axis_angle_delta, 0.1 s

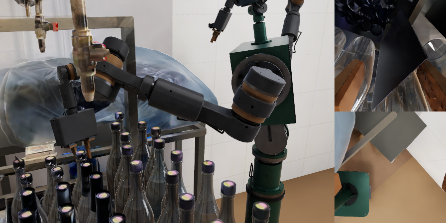R 327 -492 449, 37 3 -93, 2 -100 -2, 72. L 575 343 137, -24 9 -97, -35 -94 0, 37. Base. Head 34 40. Camera -1 1135 606, 32 -89 -31, -94 -34 0

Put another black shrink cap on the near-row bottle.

left position: -0.7 1.4 3.3; rotation: -0.01 0.11 -0.99 4.0; gripper: 3.2
base: 0.0 0.0 0.0
head: -0.1 0.1
